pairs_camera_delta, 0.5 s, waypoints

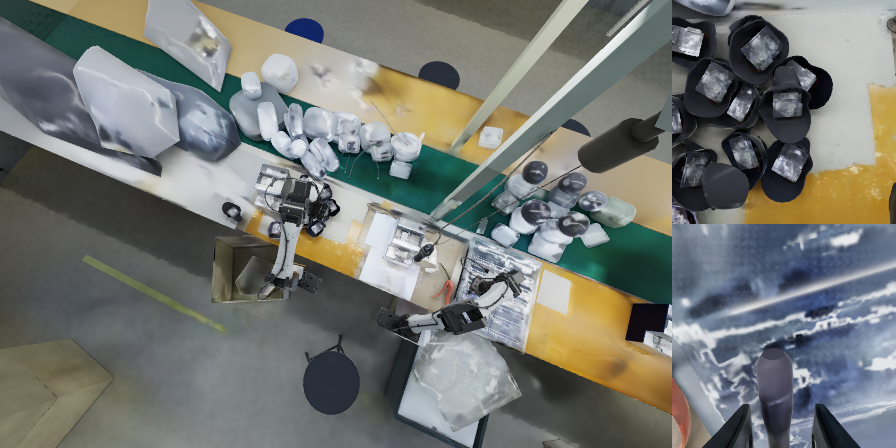R 623 295 1229, -4 28 96, 78 61 -14, 29. L -94 -81 1103, 20 -16 97, 91 41 -12, 98. Camera 1343, 2 -27 -96

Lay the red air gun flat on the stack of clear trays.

R: position x=-103 y=+4 z=-18 rotation rx=+5.6 ry=+5.8 rz=+1.0 grip=-6 | L: position x=+0 y=+0 z=+0
